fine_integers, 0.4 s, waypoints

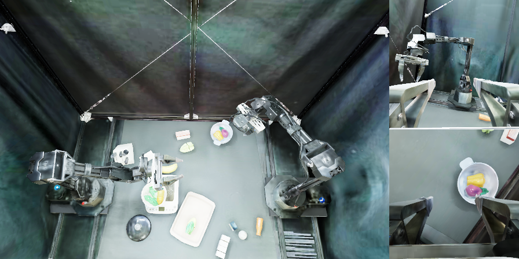R 282 -237 195, -15 33 -93, 81 58 7, 59. L 58 39 281, 10 -96 25, -99 -7 14, 60. Camera -218 4 1217, 43 -2 -90, 1 -100 3
28188,-23726,19505,-12802,-25297,-3304,5907,5850,3883,28056,11346,-8812,12846,5980

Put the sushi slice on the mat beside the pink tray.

33320,-18115,10082,-13575,-25831,-2506,5958,5843,3881,28085,11345,-8812,12847,5980
